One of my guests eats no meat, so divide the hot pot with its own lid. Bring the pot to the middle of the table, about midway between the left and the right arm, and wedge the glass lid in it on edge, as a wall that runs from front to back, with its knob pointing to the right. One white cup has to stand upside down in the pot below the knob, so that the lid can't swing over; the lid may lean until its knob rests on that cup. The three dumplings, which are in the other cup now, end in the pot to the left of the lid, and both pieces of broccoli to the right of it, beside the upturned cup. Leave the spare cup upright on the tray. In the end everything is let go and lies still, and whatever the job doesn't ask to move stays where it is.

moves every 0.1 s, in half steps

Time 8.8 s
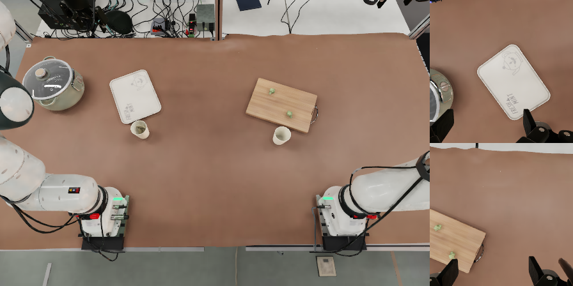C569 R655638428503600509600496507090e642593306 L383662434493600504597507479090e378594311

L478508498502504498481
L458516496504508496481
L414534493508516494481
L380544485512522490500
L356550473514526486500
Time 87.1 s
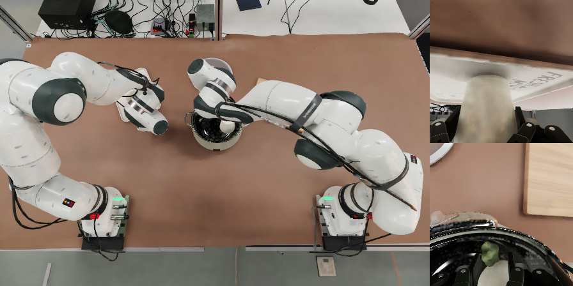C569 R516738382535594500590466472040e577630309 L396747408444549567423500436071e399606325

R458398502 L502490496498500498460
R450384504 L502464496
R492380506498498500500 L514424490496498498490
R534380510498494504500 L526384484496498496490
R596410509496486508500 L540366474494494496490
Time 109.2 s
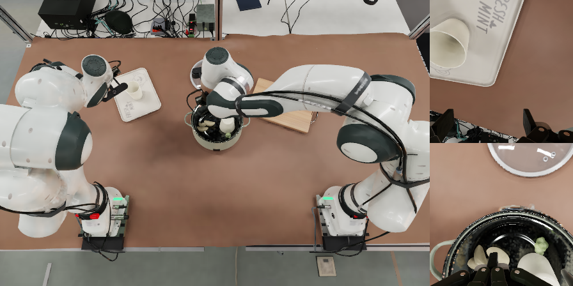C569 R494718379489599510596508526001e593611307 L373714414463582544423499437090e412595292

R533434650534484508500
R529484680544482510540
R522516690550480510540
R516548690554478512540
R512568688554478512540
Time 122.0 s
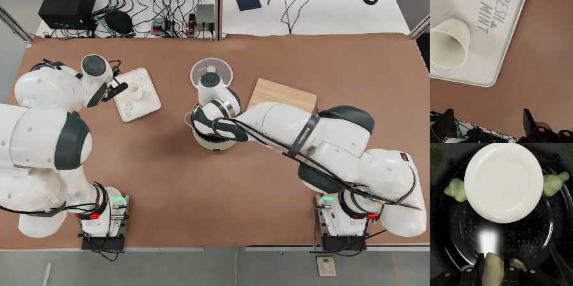C569 R492744371495600505503506400029e574625293 L373714414463582544423500436090e411595292

R498498518524476508490
R500498518526476508490
R502494520526476508490
R502494518524476506490
R502494514522476506490
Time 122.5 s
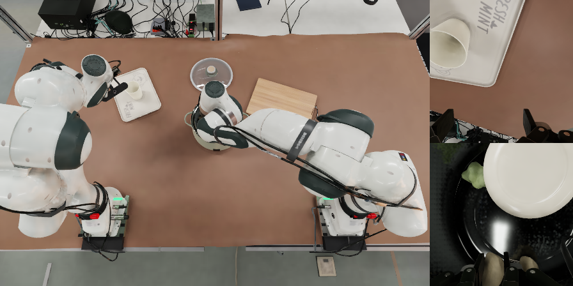C569 R489745375487597518512520403029e573625291 L373714414463582544423500436090e411595292

R506500508516482504490
R508508504512486502490
R510506498506488500490
R508502498506490498490
R508498500504490498490
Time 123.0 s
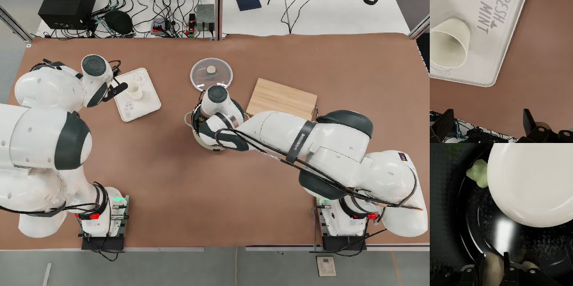C569 R489746376485596522515524404029e573625290 L373714414463582544423500436090e411595292

R508496502504492498490
R506496502504492498514
R506498502504492498512
R506498502504492500512
R506498500502496500506
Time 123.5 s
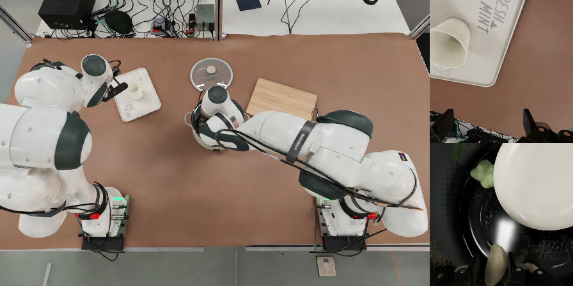C569 R489746376485596523518526405041e573624290 L373714414463582544423500436090e411595292

R508482494
R510466490
R510448486
R512436482
R516430478
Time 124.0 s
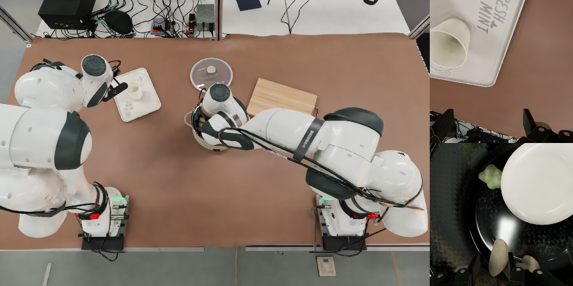C569 R490741376483596524519527406041e576621290 L373714414463582544423500436090e411595292

R520428476
R524408470
R528390466498506498500
R526378502504496494500
R524374538508484490500
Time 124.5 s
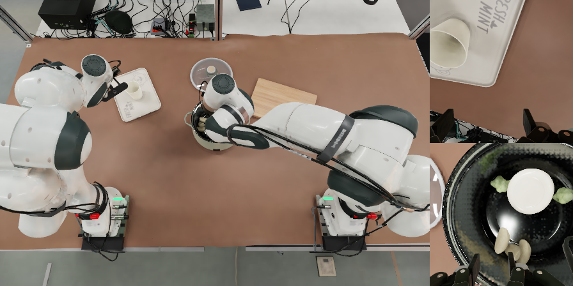C569 R492723373484596524523528407041e584610285 L373714414463582544423500436090e411595292

R523402572516470484500
R519432594522458480500
R509466602526452476500
R501488606528448474500
R495502606528446474500
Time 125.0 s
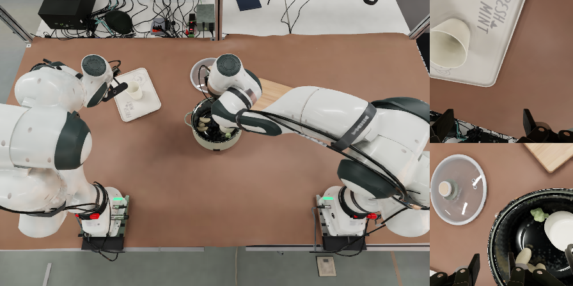C569 R499709388487593533553535423041e589607289 L373714414463582544423500436090e411595292

R487508610530446476500
R485516612532446476500
R483520612532446476500
R483524610532446476500
R483528610532446476500
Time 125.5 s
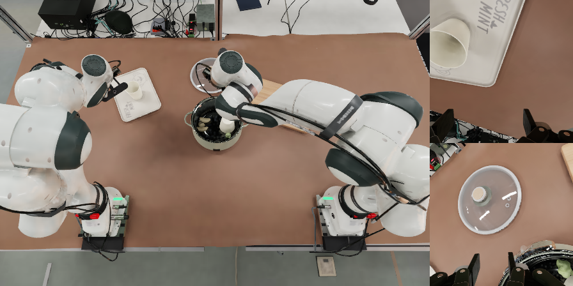C569 R501710405486588545582536455041e586611295 L373714414463582544423500436090e411595292

R485532610532446478530
R485534608532446478530
R487538608532444476529
R487540608532444476515
R487544608530446476500
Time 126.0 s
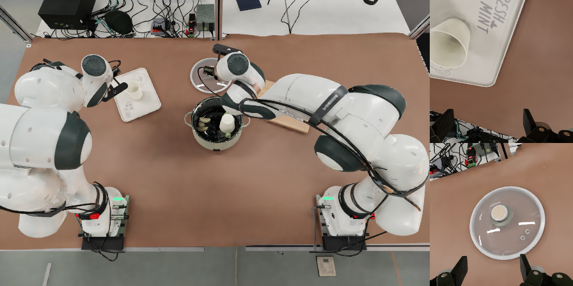C569 R502715421479581555596527496071e585617305 L373714414463582544423500436090e411595292

R487548608530446478500
R487552608530446478500
R487554608530446478500
R489556604530448480500
R489556602528450480500
